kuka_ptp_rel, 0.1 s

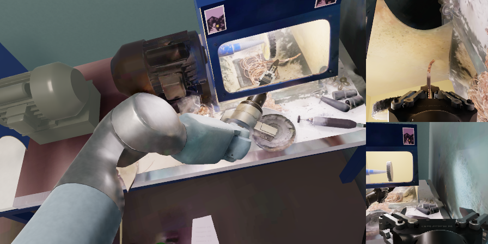R joints -96 77 32 129 9 -15 -2, 422 -204 182, 95 15 -27, 16 -99 2, 104. L joints -7 -82 110 -46 -30 23 -58, 742 33 83, 94 -33 3, 11 22 -97, 8. Camera 122 37 740, 48 30 -82, 22 -95 -22

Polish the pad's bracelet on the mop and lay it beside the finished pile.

L: PTP_REL {A1 0.06, A2 0.00, A3 0.05, A4 0.10, A5 0.01, A6 -0.11, A7 -0.09}
L: GRIP(0.0)
